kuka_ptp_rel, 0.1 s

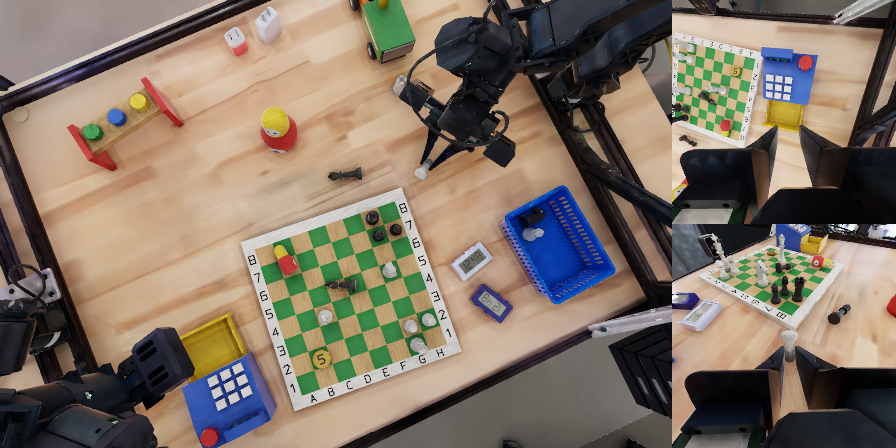R joints -19 73 13 10 -37 -35, -17 -194 37, -40 68 -61, 87 50 -1, 12. L joints -37 70 60 -66 0 44, -142 272 163, -15 -20 -97, -17 97 -18, 24. Camera -115 16 704, 10 -5 -99, -42 -91 0

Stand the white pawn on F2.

R: PTP_REL {A1 -0.02, A2 0.36, A3 -0.13, A4 0.56, A5 0.00, A6 -0.03}
R: GRIP(0.0)
L: GRIP(23.8)
